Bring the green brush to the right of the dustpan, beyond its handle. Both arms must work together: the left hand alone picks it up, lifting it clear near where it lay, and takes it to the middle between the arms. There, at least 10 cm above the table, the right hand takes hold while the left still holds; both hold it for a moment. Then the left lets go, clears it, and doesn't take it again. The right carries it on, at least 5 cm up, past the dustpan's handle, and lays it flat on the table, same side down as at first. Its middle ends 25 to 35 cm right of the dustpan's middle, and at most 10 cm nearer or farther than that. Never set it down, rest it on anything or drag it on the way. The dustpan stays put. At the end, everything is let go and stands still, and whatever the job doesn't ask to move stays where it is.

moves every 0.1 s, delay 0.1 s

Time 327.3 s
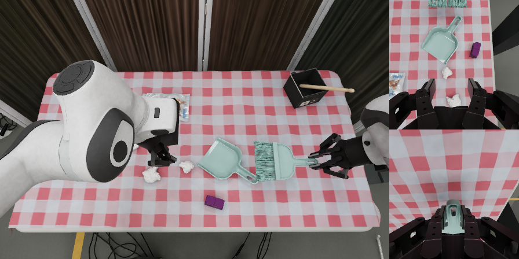C567 R591689303446584502496500400023e567561227 L484654301534594499498500400051e424556196

R535503499500499499490
R535503500
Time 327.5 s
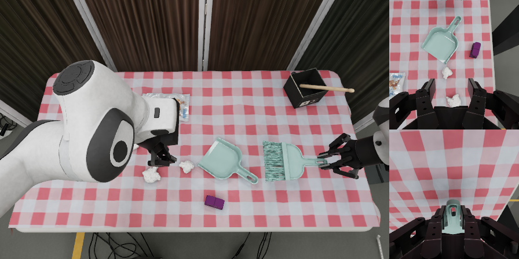C567 R598690303447585502496500400023e569563230 L484654301534594499498500400051e424556196

R535503500
R535505500
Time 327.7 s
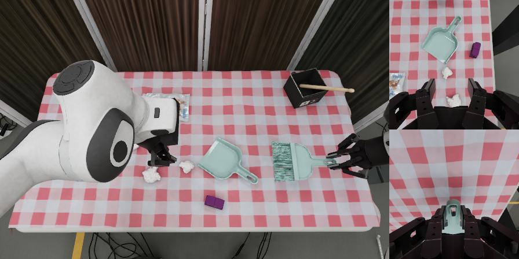C567 R605690303447585502496501400023e571564234 L484654301534594499498500400051e424556196

R534510500
R532513501
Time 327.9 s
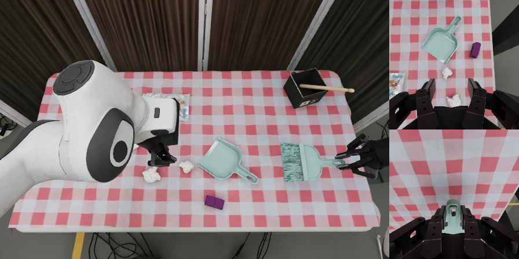C567 R612692302447585502496500400023e573567237 L484654301534594499498500400051e424556196

R528520502
R525524501
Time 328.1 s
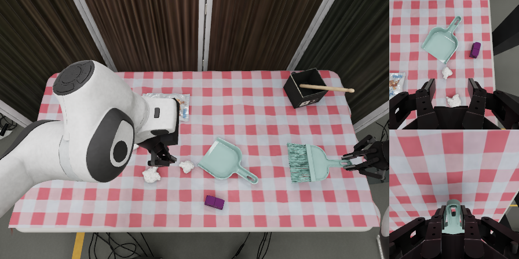C567 R618695303447585502496500400023e576570242 L484654301534594499498500400051e424556196

R517530501
R512531501
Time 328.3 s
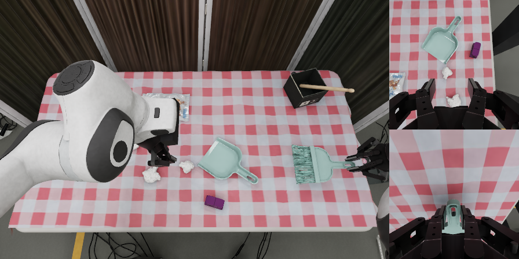C567 R622701302447585502497500400023e578574246 L484654301534594499498500400051e424556196

R507520502
R504517502
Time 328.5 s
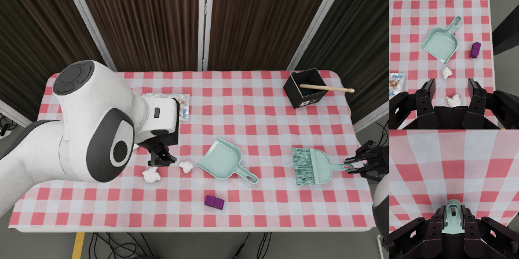C567 R623707302447585501497500400023e580577249 L484654301534594499498500400051e424556196

R502515502
R501520500
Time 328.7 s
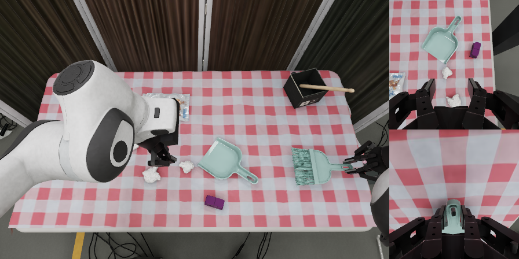C567 R623708303447585502497500400023e581579251 L484654301534594499498500400051e424556196

R501518500
R502507501
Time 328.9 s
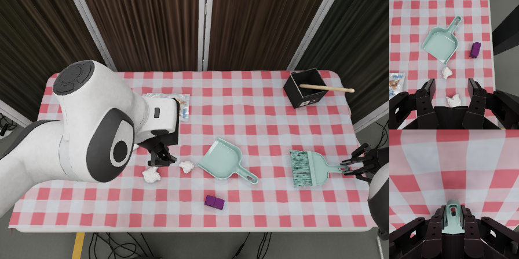C567 R623713303447585502497500400023e581580252 L484654301534594499498500400051e424556196

R502505501
R501508500
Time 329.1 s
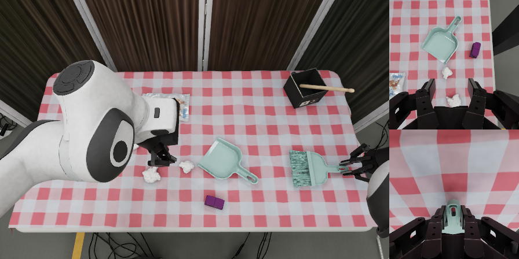C567 R624713303447585502497500400023e582581253 L484654301534594499498500400051e424556196

R500511500
R501510500
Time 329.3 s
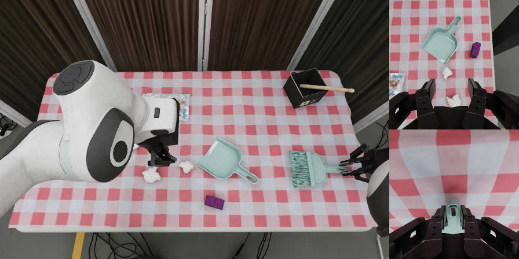C567 R623715303447585502497500400023e582582253 L484654301534594499498500400051e424556196

R502508500
R502508500
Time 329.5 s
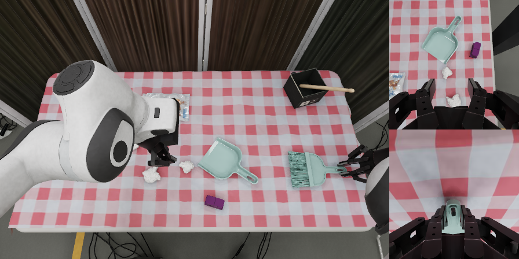C567 R623716303447585502497500400023e582582254 L484654301534594499498500400051e424556196

R501507500
R501504501
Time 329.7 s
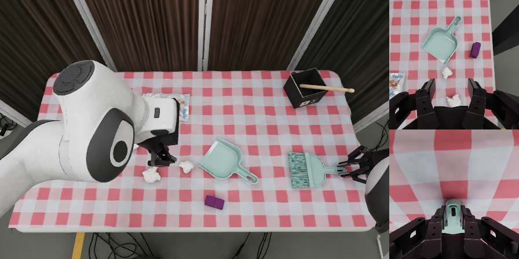C567 R623718303447585502497500400023e583583254 L484654301534594499498500400051e424556196

hold
hold
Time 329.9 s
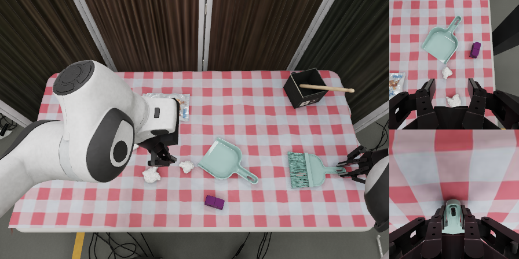C567 R624718303447585502497500400023e583583254 L484654301534594499498500400051e424556196

hold
hold
R501500500500500499528
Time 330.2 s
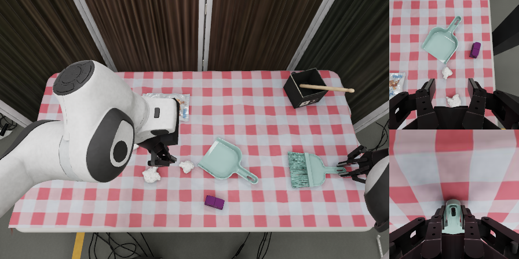C567 R624718303447585502497500400023e583583254 L484654301534594499498500400051e424556196

R501499500500500499528
R502497500500500500528
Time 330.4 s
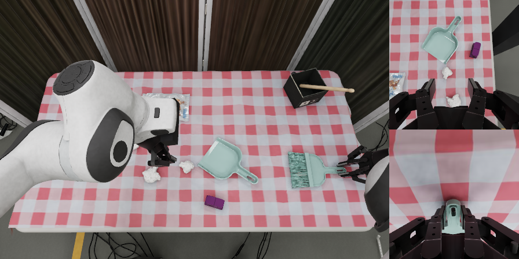C567 R624718303447585502497500400031e583583254 L484654301534594499498500400051e424556196

R502496499499500500520
R508487498499500500511
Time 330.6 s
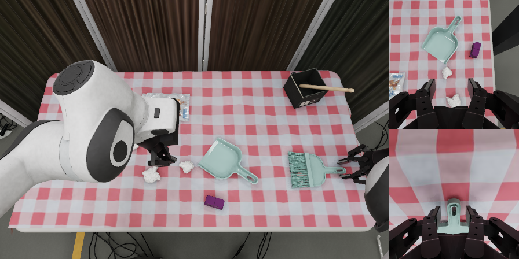C567 R624717303447585502497500400048e583583254 L484654301534594499498500400051e424556196

R513478498
R517465498
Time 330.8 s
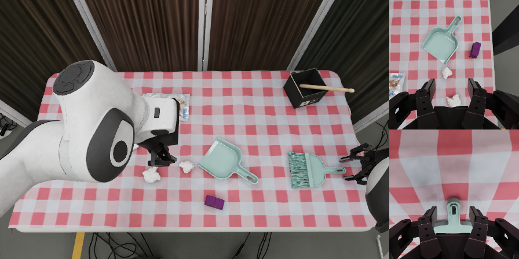C567 R627714303448585502497500400051e583582253 L484654301534594499498500400051e424556196

R519458498
R514457498
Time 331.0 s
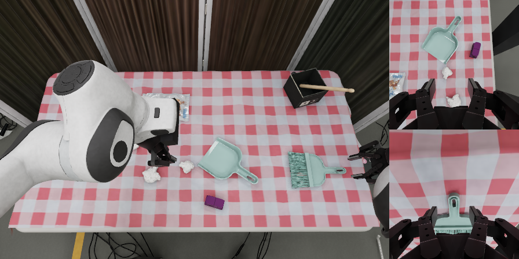C567 R631705303447585502497500400051e583579250 L484654301534594499498500400051e424556196

R509458498
R503469498
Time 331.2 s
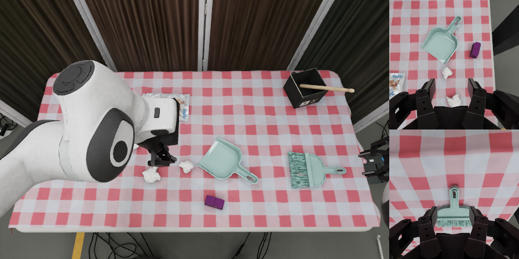C567 R633696303447585502497500400051e583576247 L484654301534594499498500400051e424556196

R501477498
R499490498
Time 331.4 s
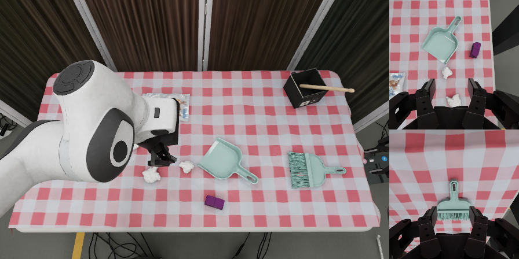C567 R633691303447585502497500400051e582575245 L484654301534594499498500400051e424556196

R499497499
hold
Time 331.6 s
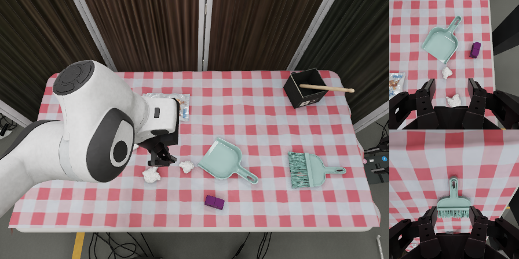C567 R633690303447585502497500400051e582574244 L484654301534594499498500400051e424556196

hold
hold
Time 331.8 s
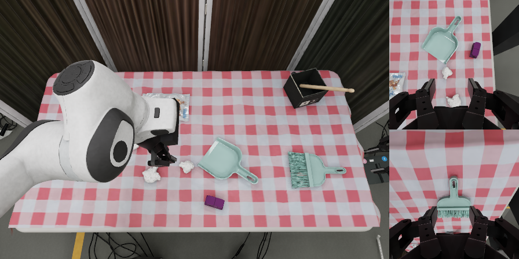C567 R633691303447585502497500400051e582574244 L484654301534594499498500400051e424556196

hold
hold
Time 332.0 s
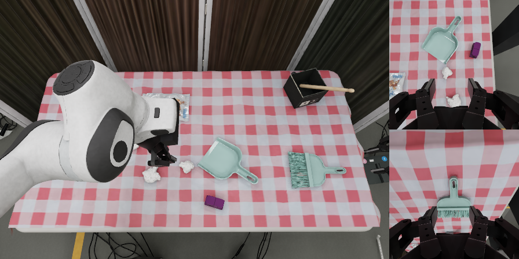C567 R633691303447585502497500400051e582574244 L484654301534594499498500400051e424556196

hold
hold
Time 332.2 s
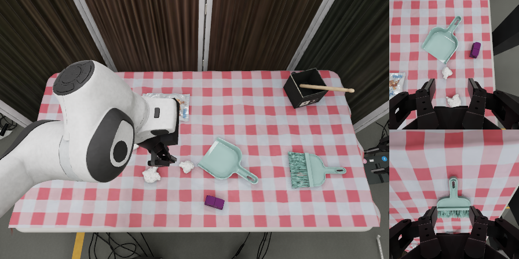C567 R633691303447585501497500400051e582574244 L484654301534594499498500400051e424556196

hold
hold
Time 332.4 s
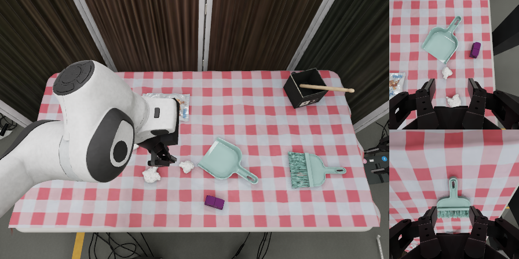C567 R633691303447585501497500400051e582574244 L484654301534594499498500400051e424556196

hold
hold
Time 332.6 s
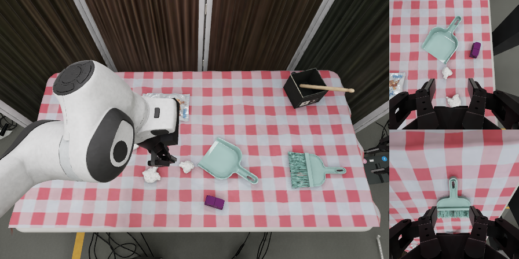C567 R633691303447585501497500400051e582574244 L484654301534594499498500400051e424556196

hold
hold
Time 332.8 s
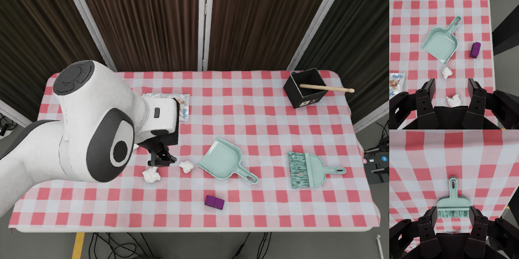C567 R633691303447585501497500400051e582574244 L484654301534594499498500400051e424556196

done
